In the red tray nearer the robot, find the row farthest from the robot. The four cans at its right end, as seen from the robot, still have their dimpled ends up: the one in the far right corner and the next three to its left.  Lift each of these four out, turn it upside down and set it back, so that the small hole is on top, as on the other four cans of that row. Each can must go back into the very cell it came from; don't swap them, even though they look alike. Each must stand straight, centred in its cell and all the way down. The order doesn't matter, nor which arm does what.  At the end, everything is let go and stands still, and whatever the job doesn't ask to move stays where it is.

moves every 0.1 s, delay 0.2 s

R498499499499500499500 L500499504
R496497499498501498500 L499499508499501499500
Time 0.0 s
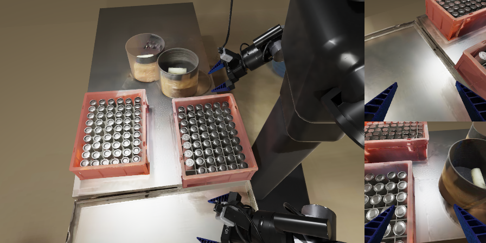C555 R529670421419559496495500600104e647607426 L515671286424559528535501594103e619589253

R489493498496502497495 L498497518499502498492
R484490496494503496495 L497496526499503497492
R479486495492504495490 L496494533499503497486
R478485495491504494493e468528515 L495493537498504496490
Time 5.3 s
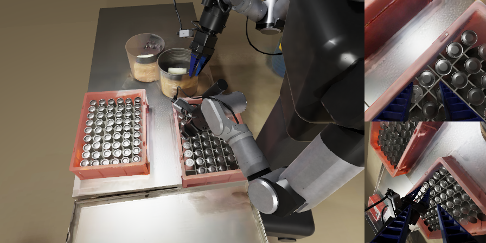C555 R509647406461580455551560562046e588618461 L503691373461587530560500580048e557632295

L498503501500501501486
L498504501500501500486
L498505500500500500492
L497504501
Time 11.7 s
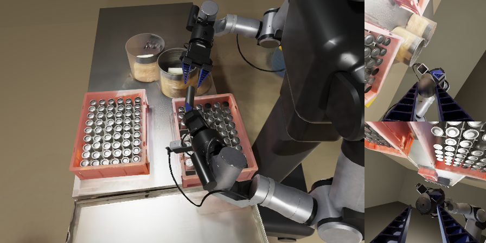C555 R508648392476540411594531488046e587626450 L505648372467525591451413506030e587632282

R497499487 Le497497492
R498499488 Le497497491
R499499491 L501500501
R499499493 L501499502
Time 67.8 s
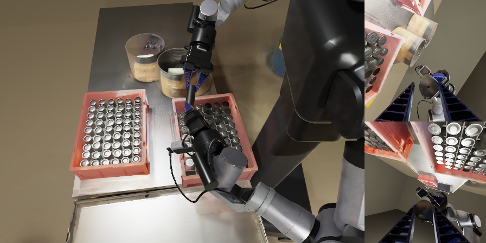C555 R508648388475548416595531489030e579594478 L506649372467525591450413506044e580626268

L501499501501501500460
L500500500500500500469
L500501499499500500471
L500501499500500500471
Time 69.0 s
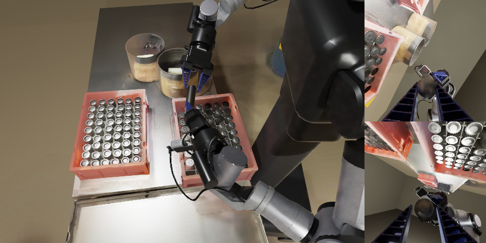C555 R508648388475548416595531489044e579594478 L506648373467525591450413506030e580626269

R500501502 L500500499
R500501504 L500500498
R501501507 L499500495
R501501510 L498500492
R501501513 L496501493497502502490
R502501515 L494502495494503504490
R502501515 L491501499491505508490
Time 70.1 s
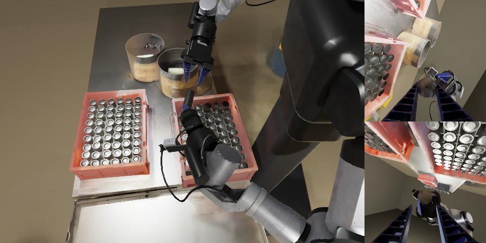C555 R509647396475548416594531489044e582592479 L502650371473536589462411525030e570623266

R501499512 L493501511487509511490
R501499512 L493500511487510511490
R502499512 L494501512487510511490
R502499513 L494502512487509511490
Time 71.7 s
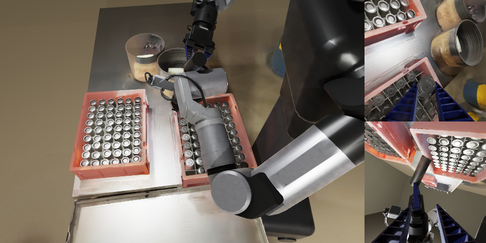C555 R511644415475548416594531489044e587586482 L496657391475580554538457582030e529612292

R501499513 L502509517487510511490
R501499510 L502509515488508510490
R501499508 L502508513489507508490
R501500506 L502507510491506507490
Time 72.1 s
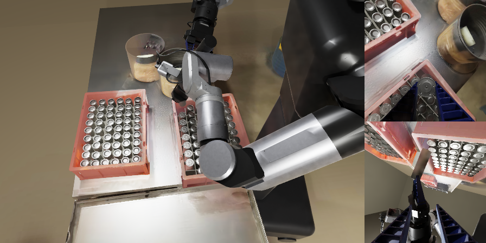C555 R511643419475548416594531489044e587586482 L497661397469585543554479582030e525609304

R500500504e502504499 L500504506496503504490
R500500502 L501503505497502503490
R501500501 L500503505496503504490
R501501502 L502503506496503503490
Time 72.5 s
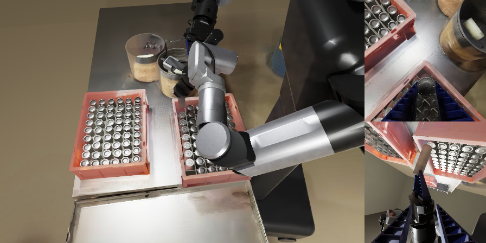C555 R511643421474548416594531489044e587586482 L497663400465586537559489580030e524607311

L500503504496502503490
L500502505497502503490
L500501504498502502490e495491505
L500501503498502502490e494490505
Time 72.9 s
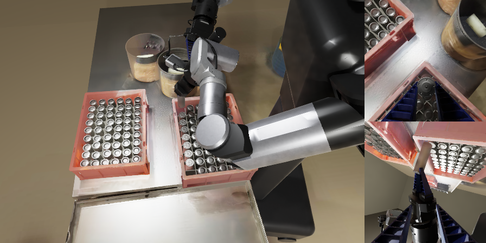C555 R512643421474548416595531489044e588586482 L498665402463587534562496578030e523606315

L499502503497502503490
L500502503
L501500502
hold
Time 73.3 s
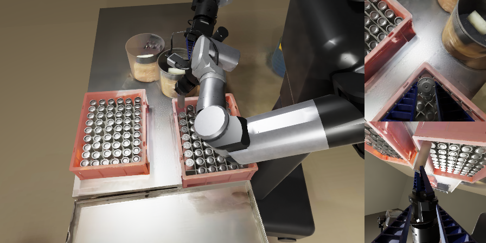C555 R512643421475548416595530489044e588586482 L498666403462587532564500577030e522604317

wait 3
L500503501
L500508501501500501490
L500512501
L501513500
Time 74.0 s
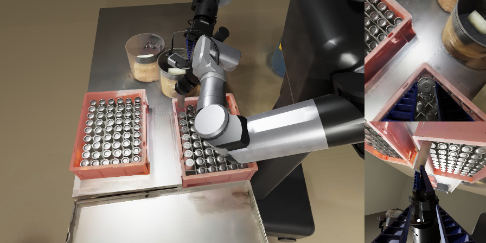C555 R512643421475548416595531489044e588586482 L498667403461586532564500577030e523604317

L500512500
L501513500
L500513500e499498501
L501512501e498497501
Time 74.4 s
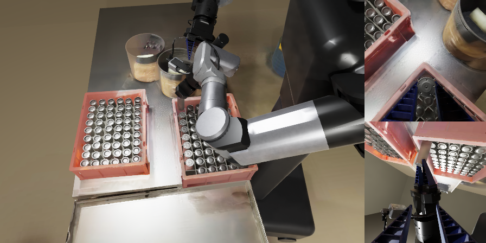C555 R512643421475548416595531489044e588586482 L498672403461586532564500577030e524606317

L499511500
L499511499
L500514500
L501517500
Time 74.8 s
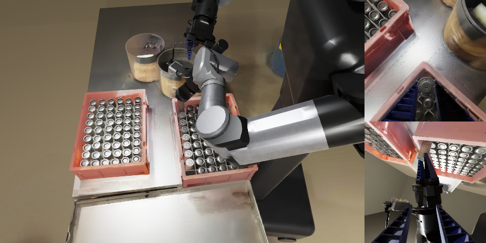C555 R512643421475548416595531489044e588586482 L498677403461586532564500577030e524607317

L501522500
L501523500
L500520499
L500516499
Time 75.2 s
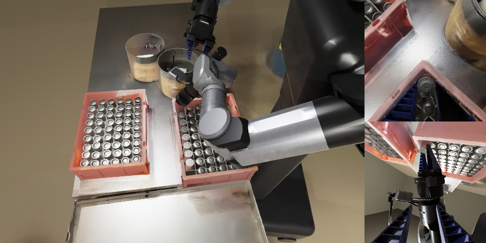C555 R512643421475548416595531489044e588586482 L498684403461586532564500577030e526609318

L500513500
L501511501e500498504
L500509501e498497504
L500506500
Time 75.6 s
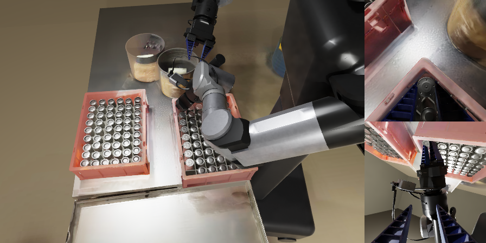C555 R512643421475548416595531489044e588586482 L498689403461586532564500577030e527610318

L500505500
L501505501
L501506501
L501506501
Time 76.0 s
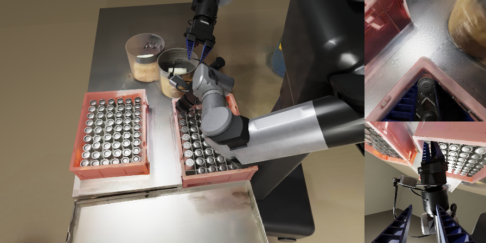C555 R512643421475548416595531489044e588586482 L498691403461586532564500577030e527610319

L500504500
L500502500
hold
hold
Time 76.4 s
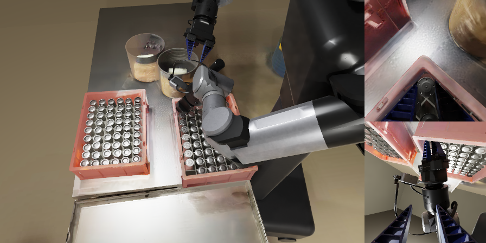C555 R512643421475548416595531489044e588586482 L498693403461586532564500577030e528611320

hold
hold
hold
hold
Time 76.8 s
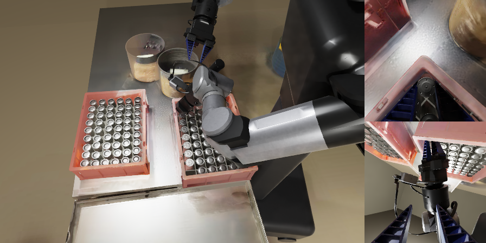C555 R512643421475548416595531489044e588586482 L498693403461586532564500577030e528611320

L500500500500500501514
L500500500500500501506
hold
hold
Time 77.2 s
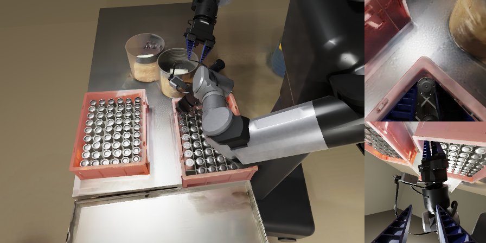C555 R512643421475548416595531489044e588586482 L498693403460586532564501577037e528611320

hold
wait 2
L501498499
L502496499
L503491496
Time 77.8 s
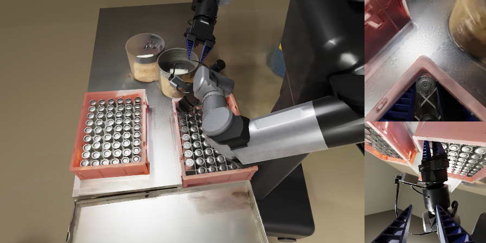C555 R512643421475548416595531489044e588586482 L499693403460586532564501577036e528611319

L504487494
L506482494
L508479494
L511476491
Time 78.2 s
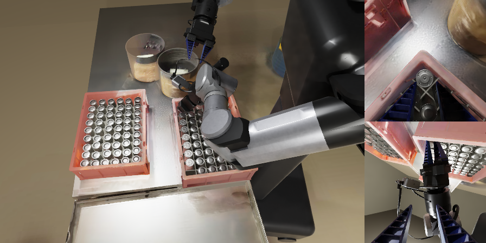C555 R512643421475548416595531489044e588586482 L501689401460586532564501577036e527610317

L514474490
L518476488501500500512
L521478488501500500512
L522481487500500500516
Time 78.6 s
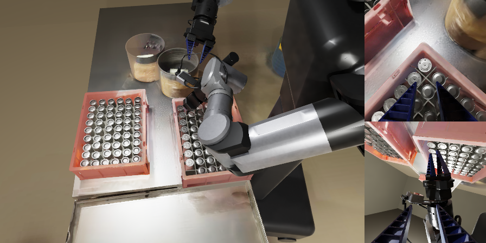C555 R512643421475548416595531489044e588586482 L508678396460586532564501577043e524608312

L522483488500501500510
L515488491500501500509
L510492493500500500505
L504496496
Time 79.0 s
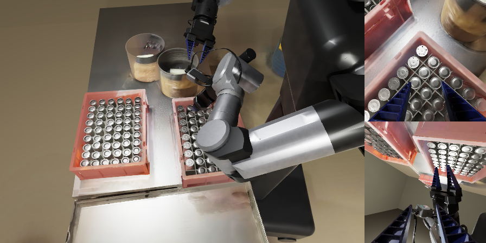C555 R512643421475548416595531489044e588586482 L515673392461586532564501577057e524608309

hold
L498500499
L498500499
L498500499
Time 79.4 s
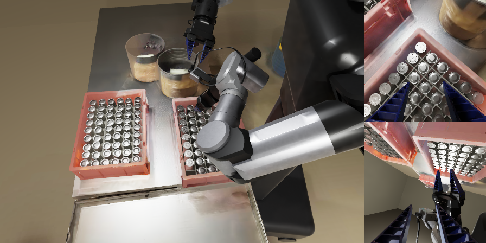C555 R512643421475548416595531489044e588586482 L517672391460586532564501577059e524608308

L498500499
L498500499
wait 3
L497503501500500500485
L494505503500500500485
L488510507500499500491
